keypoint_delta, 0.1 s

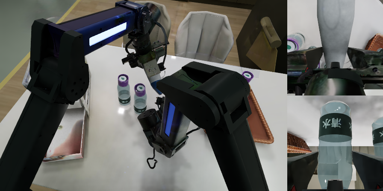R 106 609 362, 25 53 81, -96 1 29, 55. L 34 467 504, 24 93 26, 92 -31 25, 54. Camera 693, 2 80 60, 100 -3 0

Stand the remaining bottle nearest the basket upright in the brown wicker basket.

R519489498431495535451494492 L500500500462513490537488510
